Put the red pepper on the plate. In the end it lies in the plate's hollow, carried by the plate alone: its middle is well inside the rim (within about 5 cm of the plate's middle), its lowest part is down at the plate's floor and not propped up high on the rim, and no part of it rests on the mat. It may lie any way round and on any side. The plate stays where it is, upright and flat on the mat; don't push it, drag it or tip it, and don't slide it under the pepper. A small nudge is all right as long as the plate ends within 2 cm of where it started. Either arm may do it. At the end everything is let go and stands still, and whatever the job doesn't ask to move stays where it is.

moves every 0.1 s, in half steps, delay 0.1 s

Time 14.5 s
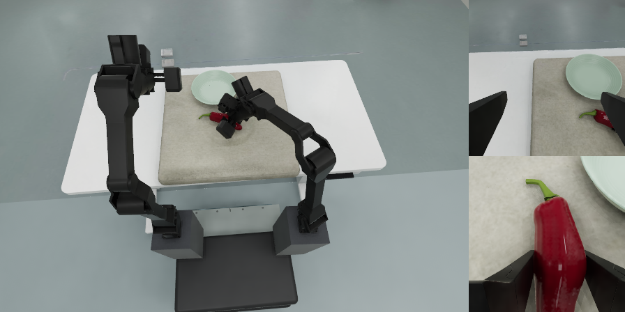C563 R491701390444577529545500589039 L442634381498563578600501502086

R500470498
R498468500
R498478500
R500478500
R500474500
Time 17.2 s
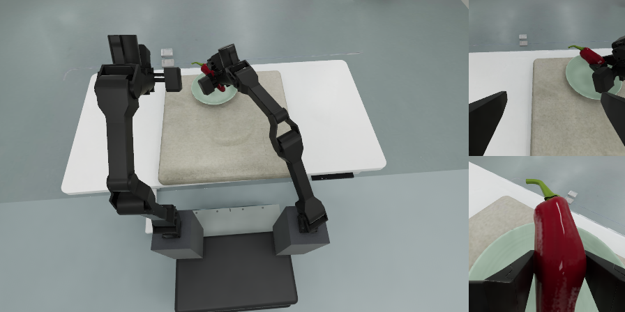C563 R479686434449558563577498564039 L442634381498563578600501502086

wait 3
R500508500498500500500
R500514500
R500516500496500498500
R500518500
R500512500496500498500
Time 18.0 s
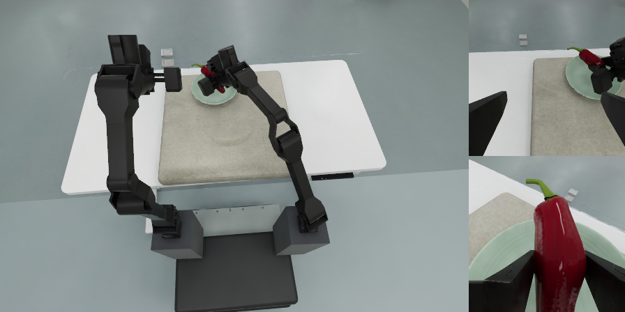C563 R479688434449559563577498564039 L442635381498563578600501502086

R502514500
R500512500
R500512498496500500500
R500512500
R500508500
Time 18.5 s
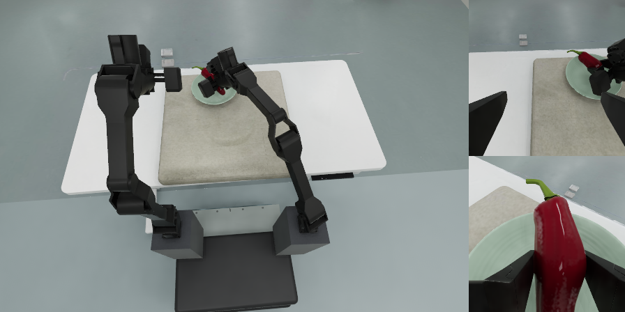C563 R479691433450561561577499564039 L442635381498563578600501502086

R500508498498498498500
R500510498
R500508500
R498508500498500500500
R498510500
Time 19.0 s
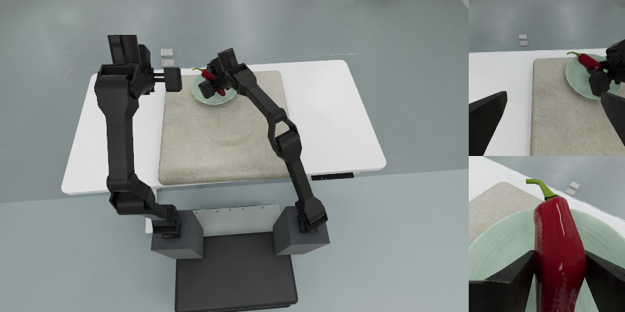C563 R479692433450562560576499564039 L442634381498563578600501502086

R498508498498500498500
R498510498
R500508500
R500506500
R500506498
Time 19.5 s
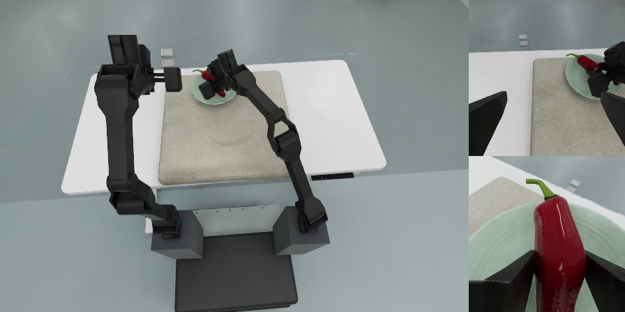C563 R479694433450563559576499564039 L442634381498563578600501502086

hold
hold
hold
hold
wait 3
R500502500498500500526
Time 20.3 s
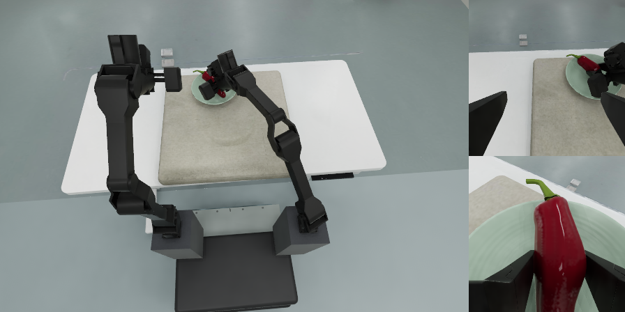C563 R480695433451563559576499564039 L442634381498563578600501502086

R500498500498500500526
R500498500500500500516
hold
hold
hold
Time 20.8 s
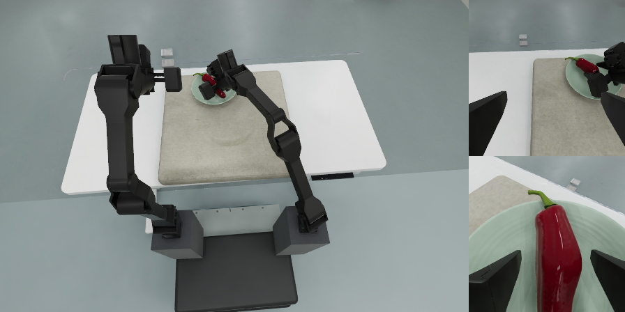C563 R480695433451564559576499564065 L442634381498563578600501502086

R498504500
hold
R505490494
R510484487
R514480483
R516478484
R516478484
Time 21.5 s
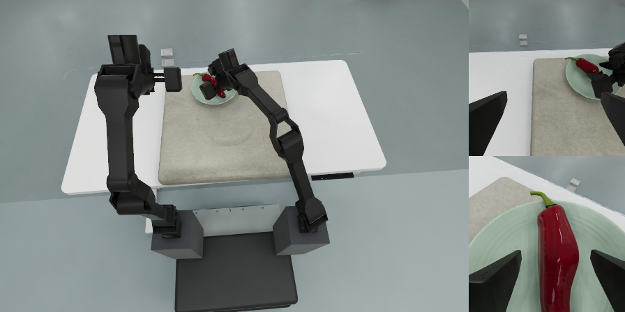C563 R481692431451564559576499564065 L442634381498563578600501502086

R511486489
R507482491500500500521
R507476493500500500521
R507472491500500500511
R507470493
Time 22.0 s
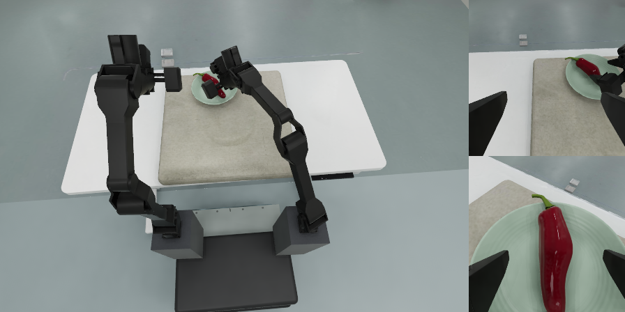C563 R484687428451564559577499564088 L442634381498563578600501502086

R507472493
R509470493
R507470491
R505474492
R502486496
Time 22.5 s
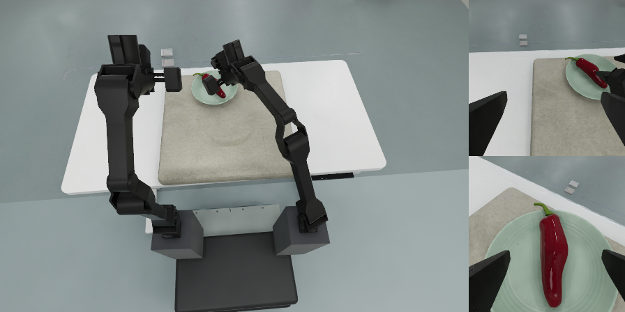C563 R485679426451564559577499564086 L442634381498563578600501502086

hold
hold
hold
hold
hold
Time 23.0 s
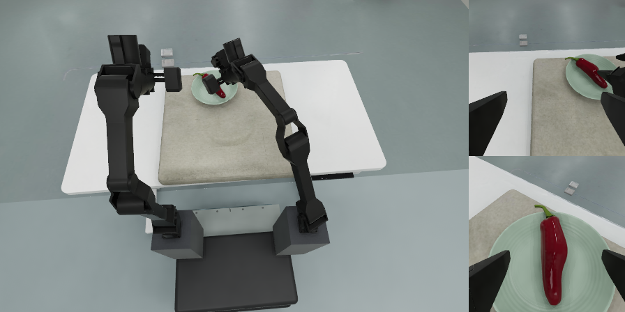C563 R485678426451564559577499564086 L442634381498563578600501502086

hold
hold
hold
hold
hold
